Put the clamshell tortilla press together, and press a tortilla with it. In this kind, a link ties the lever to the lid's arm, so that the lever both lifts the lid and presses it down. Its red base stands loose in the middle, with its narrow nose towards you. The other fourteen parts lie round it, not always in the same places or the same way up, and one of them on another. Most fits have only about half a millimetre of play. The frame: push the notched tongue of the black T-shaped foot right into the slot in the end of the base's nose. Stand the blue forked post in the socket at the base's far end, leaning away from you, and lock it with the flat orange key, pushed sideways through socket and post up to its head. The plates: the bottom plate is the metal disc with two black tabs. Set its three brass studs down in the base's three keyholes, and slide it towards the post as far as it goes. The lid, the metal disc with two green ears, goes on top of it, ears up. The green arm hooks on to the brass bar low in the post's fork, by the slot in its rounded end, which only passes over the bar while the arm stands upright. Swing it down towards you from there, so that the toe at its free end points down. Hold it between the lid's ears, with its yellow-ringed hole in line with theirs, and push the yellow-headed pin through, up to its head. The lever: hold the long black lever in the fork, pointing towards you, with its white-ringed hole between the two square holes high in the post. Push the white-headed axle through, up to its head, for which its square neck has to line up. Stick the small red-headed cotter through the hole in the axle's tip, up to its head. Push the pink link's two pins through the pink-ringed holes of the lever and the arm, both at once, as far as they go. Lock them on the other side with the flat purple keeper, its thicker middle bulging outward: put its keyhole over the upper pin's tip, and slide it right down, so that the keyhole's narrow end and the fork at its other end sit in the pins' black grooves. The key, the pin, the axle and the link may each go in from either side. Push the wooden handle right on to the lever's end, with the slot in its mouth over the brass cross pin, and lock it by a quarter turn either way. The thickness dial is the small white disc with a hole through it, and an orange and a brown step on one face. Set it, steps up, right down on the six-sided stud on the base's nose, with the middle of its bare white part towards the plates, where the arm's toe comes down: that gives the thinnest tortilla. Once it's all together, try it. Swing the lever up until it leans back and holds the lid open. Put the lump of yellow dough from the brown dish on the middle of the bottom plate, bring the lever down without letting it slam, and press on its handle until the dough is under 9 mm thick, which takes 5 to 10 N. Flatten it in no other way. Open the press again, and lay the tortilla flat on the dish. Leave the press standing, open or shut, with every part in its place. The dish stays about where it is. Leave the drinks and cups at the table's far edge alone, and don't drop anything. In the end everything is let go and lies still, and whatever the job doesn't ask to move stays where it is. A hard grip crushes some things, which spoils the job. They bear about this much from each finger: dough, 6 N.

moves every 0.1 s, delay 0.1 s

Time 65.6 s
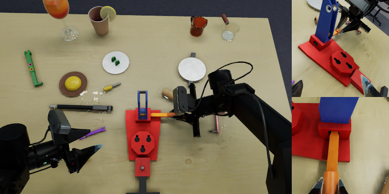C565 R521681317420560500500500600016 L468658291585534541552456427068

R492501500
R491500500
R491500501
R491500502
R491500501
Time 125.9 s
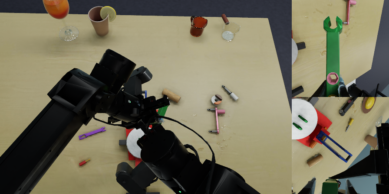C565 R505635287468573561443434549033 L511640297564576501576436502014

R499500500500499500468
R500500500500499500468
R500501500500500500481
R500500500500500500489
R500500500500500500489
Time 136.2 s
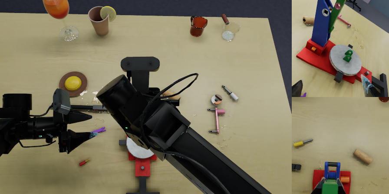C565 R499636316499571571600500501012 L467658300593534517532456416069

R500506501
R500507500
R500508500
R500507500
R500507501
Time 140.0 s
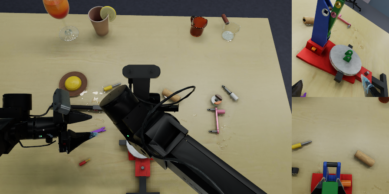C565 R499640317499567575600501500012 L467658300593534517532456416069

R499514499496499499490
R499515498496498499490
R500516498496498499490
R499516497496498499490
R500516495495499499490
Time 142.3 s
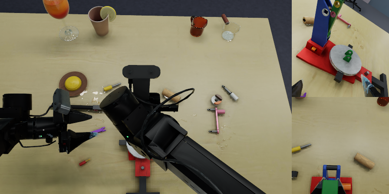C565 R499640318500564577600501499012 L467658300593534517532456416069

R500504497500499499490
R500502498
R500502498500499499490
R500501498
R500502499
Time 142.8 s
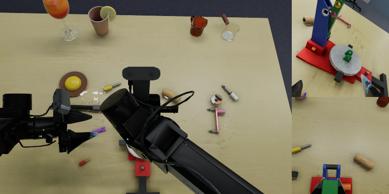C565 R499640317500563578600501500012 L467658300593534517531456416069

R500504499
R500505499
R500506499
R500507499
R500508499
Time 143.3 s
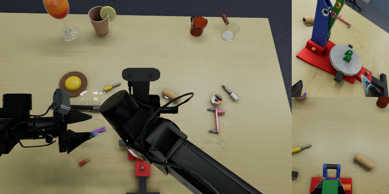C565 R499640317500562578600501500012 L467658300593534517531456416069

R500509498
R500510497497499499490
R499511497497498499490
R499512497497498499490
R498512497497498499490
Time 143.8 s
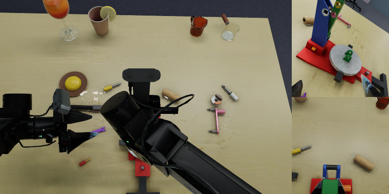C565 R499640317500561579600501500012 L467658300593534517531456416069

R498513497496499499490
R498514498496499499490
R498515499496499499490
R499516499496498499490
R500514499496498499490
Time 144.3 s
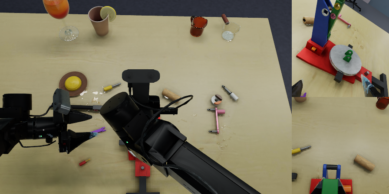C565 R499643317500562579600501500012 L467658300593534517531456416069

R501505498
R500505496
R500505496
R499505496
R499505496
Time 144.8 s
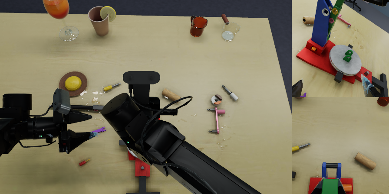C565 R499644317500562578600501500012 L467658300593534517531456416069

R499505497
R500505497
R500505497497499499490
R500505497
R500505497
R500504497
R500504498
R500504498
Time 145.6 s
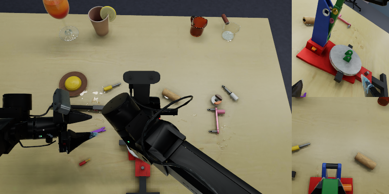C565 R499644317500562578600501500012 L467658300593534517531456416069

R500504498
R500504498
R500503498
R500503498
R500503498
R500502499500500499490
R500501499501500500490
R500501497503501500490
R501501495504501500490
R500501493505500500490
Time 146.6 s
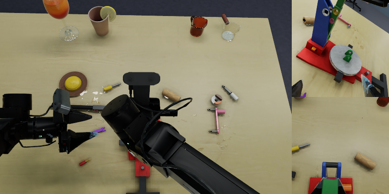C565 R499644317500561579600501499012 L467658300593534517531456416069

R500502492504500500490
R500502492503500500490
R499503491503500500490
R499504491503499500490
R499504491503499500490
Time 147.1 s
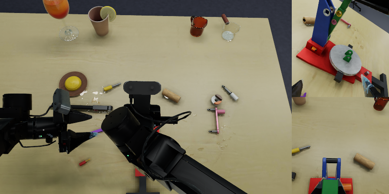C565 R500644314501555584600502498012 L467658300593534517531456416069

R499504492503499500490
R499504491503499499490
R499505492503499499490
R499505492503499500490
R500506492503499500490
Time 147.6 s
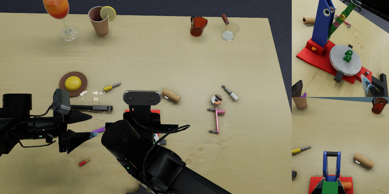C565 R500644310500549587600502498012 L467658300593534517531456416069

R500506492
R499506492502500499490
R499507492
R500507492502499500490
R501506495
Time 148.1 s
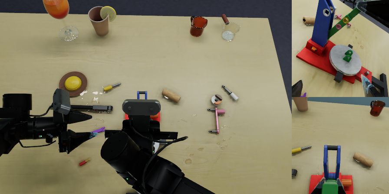C565 R499645307501544590600502498012 L467658300593534517531456416069

R500504498
R500504500
R500504500
R500504500
R500504500
R500504500
R500504500
R500506496
R500509491
R500514484
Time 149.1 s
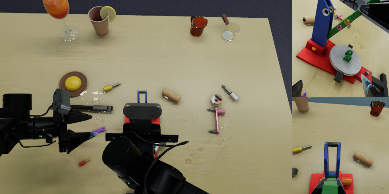C565 R500646305500543590600503499012 L467658300593534517531456416069

R500518480
R501521479
R501523479
R501525482498500500490
R502524485
